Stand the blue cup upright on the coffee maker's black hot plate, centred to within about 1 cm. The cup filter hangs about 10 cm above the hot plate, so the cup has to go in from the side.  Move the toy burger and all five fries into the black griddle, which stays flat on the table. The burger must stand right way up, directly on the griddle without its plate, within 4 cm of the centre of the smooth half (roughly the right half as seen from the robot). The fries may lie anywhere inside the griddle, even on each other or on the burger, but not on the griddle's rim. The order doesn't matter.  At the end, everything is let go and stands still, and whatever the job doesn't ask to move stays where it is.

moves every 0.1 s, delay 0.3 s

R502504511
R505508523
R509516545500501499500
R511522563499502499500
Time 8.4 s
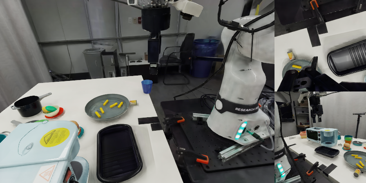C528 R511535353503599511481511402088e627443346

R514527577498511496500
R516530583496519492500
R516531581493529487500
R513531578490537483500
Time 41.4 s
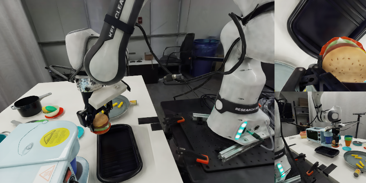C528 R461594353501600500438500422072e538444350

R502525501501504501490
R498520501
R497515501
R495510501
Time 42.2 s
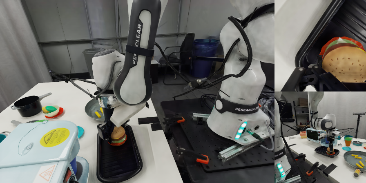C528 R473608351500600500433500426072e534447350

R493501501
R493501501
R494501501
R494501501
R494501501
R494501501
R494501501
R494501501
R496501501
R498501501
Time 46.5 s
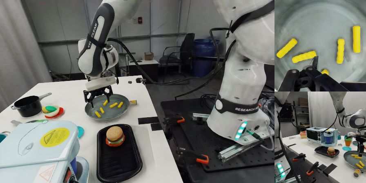C528 R445603406501600502412502452086e523460366

R498496499
R498496499
R498495499
R498495499
R499496499
R500496499
R500496499
R500496499
R500496499
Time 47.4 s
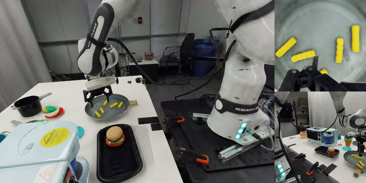C528 R445603406501600501412501452086e523460366

R500497499498499501460
R500498500499500500460
R501499500499500500460
R500500499500500500460
R500501499500499500465
R500502499500499500475
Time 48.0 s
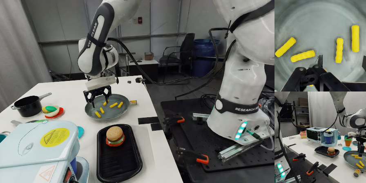C528 R445603406500600500413500451066e523460367

R501503499500499500486
R501503500
R501507500
R500510500
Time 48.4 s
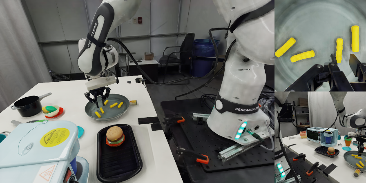C528 R445603406500600500413500451027e523460367

R500516501
R499520501
R498519501
R497517501
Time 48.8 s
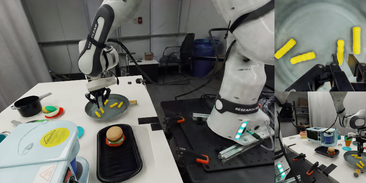C528 R445605405501600500413501451026e522461367

R497511501
R496505501
R497502501
R497500501
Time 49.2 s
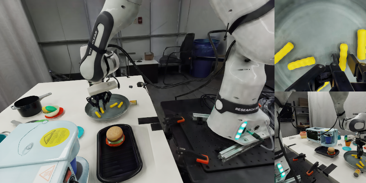C528 R446610405501600500413501451026e520463368

R498500501
R498500501
R498500501
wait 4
R499501500500500500474
R500501500500500500474
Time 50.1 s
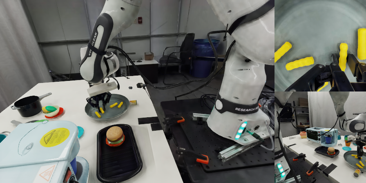C528 R445611406501600500413501451026e520464368

R500501500500500500478
R500501500500500500488
R500501500500500500489
R500501500500500500489
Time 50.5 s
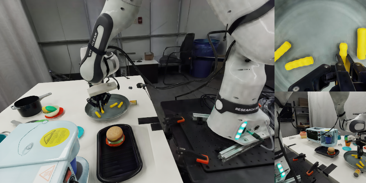C528 R445611406500600500413500451011e520464368

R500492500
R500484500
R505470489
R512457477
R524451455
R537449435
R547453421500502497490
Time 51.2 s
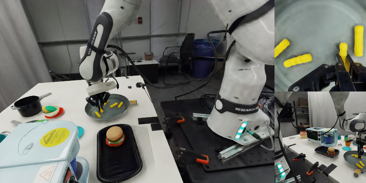C528 R443609406499600500413499450011e521463368

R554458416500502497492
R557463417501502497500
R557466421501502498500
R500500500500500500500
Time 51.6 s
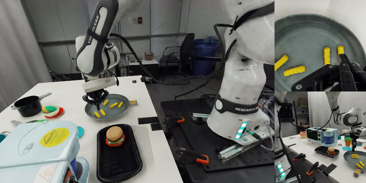C528 R446598389498600499414498450000e528453361

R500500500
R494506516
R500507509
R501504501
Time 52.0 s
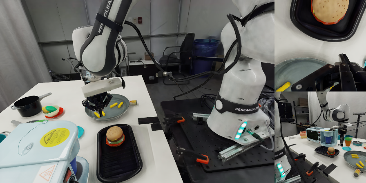C528 R454591370499600498414498449000e537445353

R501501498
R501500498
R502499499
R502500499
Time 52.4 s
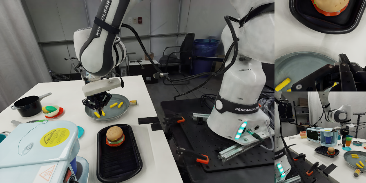C528 R453593374499600498414498450000e535447355

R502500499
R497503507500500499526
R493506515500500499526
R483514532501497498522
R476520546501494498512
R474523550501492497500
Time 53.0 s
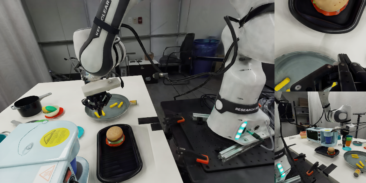C528 R452593374499600498414498449009e534447355

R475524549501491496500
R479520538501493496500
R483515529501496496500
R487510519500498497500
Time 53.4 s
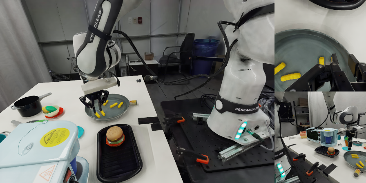C528 R446597386498600500417498445026e529452359

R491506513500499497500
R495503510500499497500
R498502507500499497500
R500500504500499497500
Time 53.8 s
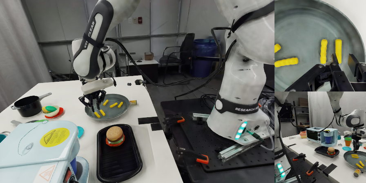C528 R440603395499600500419499442026e523459363

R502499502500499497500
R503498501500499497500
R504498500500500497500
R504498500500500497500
